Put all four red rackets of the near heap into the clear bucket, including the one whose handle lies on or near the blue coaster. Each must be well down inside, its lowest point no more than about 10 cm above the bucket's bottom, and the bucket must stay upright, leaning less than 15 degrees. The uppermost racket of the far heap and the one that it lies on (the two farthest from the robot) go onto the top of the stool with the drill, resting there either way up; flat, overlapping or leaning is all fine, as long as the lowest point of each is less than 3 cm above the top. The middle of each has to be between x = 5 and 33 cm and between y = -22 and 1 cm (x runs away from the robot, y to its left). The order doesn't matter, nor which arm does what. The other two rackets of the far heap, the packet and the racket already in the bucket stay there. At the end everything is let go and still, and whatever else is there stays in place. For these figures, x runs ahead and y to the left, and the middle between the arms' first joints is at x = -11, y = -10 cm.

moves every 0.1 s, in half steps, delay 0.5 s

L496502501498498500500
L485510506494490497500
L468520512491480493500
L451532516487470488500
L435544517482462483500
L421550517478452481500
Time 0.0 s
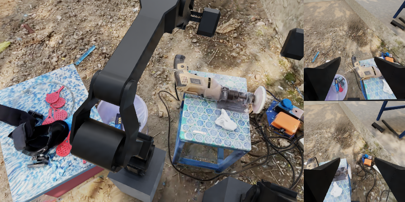C559 R604597344529565570593498464086 L525600376527568568594498465087

L407558514477444477500
L394566506475436474500
L383570498476428470500
L381572488476422468500
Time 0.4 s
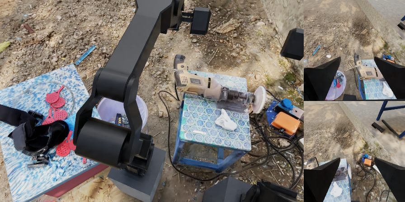C559 R604597344529565570593498464086 L516606378519573566598489484087

L378578473476418466500
L376576459479414465500
L378578445479410465500
L386576432481406465500
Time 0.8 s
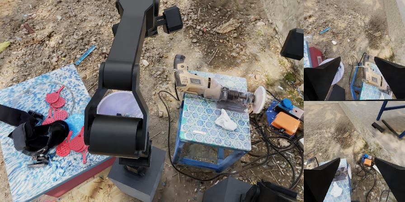C559 R604597344529565570593498464086 L494618379504581558592474530087

L395574423483404465500
L407572413485404466500
L420566408488406466500
L434562404488408468500
